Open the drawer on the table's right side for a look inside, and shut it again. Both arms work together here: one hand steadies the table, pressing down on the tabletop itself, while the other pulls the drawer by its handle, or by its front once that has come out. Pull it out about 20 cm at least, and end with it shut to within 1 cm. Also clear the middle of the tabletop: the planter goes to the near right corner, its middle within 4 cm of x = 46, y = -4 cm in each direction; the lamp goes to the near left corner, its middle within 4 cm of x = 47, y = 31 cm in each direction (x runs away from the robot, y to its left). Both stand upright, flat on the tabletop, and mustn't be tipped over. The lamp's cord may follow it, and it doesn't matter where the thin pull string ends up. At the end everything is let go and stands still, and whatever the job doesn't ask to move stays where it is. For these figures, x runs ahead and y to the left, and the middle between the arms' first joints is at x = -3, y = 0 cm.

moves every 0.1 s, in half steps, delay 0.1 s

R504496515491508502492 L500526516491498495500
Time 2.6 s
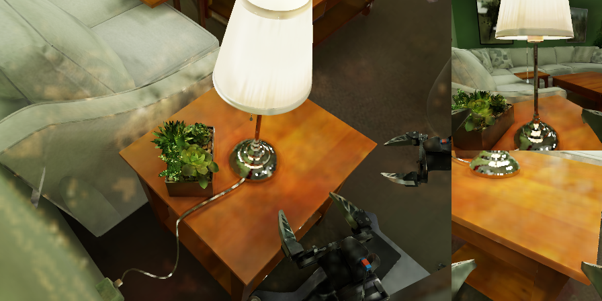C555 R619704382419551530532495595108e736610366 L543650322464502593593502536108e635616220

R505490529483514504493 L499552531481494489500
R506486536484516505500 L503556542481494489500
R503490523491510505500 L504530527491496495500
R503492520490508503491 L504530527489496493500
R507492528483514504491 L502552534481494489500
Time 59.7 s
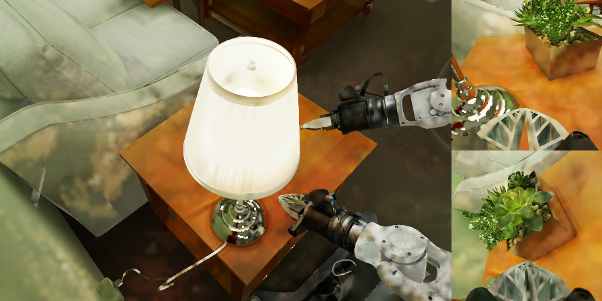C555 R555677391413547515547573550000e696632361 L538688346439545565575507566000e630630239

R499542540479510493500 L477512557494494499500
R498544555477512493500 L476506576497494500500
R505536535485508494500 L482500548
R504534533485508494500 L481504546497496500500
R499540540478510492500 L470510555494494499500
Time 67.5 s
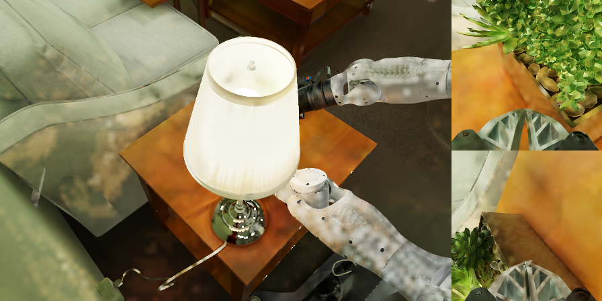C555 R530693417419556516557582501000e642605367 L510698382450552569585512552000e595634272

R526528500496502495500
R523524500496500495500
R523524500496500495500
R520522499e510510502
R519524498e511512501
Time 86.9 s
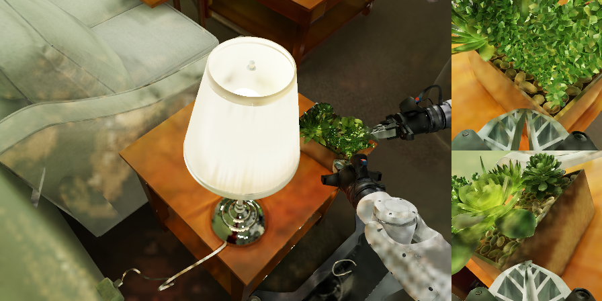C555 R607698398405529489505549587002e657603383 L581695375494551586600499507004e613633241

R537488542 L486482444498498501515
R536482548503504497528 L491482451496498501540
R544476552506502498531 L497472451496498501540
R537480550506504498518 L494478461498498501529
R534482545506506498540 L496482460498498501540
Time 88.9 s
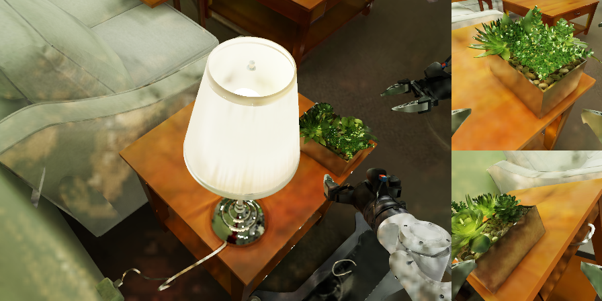C555 R625686421405532494507539592107e681589399 L581682358494552585600499508108e616623223

R508504504 L495502497
R508504504 L496502498
R507502502
R507502502
R507502502
R507502502
R507502502
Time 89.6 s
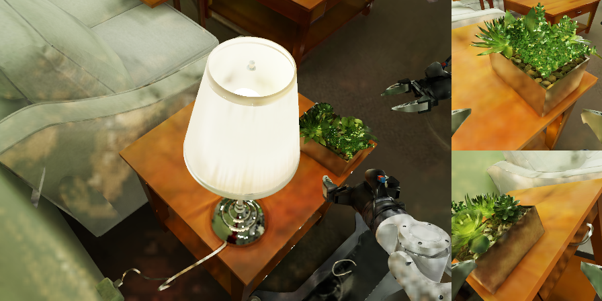C555 R626686421405532494508539592107e681589399 L581683357493553585600499508108e615623223

R504502502
hold
hold
hold
hold
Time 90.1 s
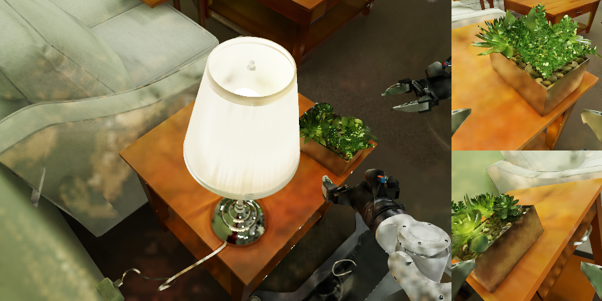C555 R626686422406532495508539592107e681589399 L580683357493553585600499509108e615623223

hold
hold
hold
hold
hold
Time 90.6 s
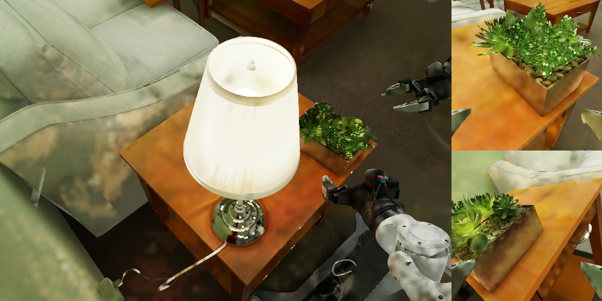C555 R626686422406532495508539592107e681589399 L580683357493553585600499509108e615623223

hold
hold
hold
hold
hold
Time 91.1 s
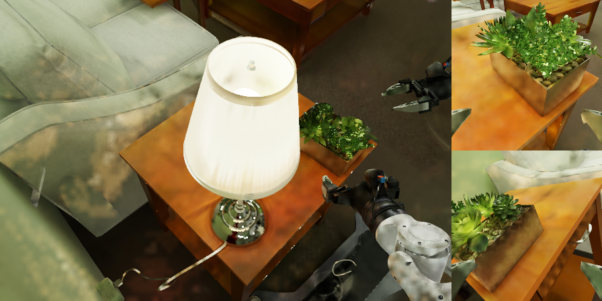C555 R626687422406532495508539592107e681589399 L580683357493553585600499509108e615623223

done
